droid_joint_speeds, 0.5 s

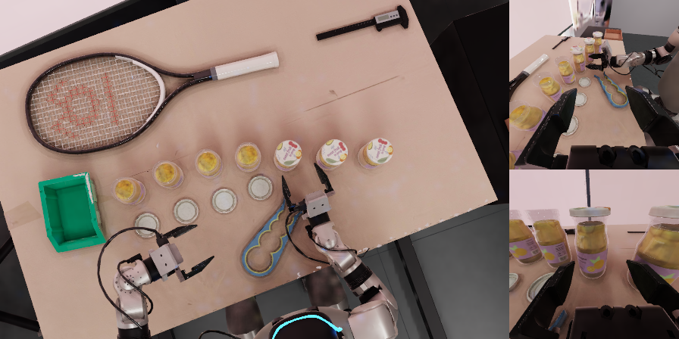R joints -3 -17 18 -12 17 6 -20, 336 -125 59, 99 5 -10, 5 -100 0, 79. L joints -25 82 -8 -5 -64 16 -71, 254 136 202, 16 -94 -32, -98 -18 3, 69. Camera 250 20 1392, 10 -3 -99, -32 -95 0

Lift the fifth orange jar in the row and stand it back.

[0.00, -0.01, 0.00, -0.01, 0.00, 0.02, 0.00, 0.03, 0.00, 0.01, 0.00, -0.01, -0.02, 0.01, 0.01, 0.13]
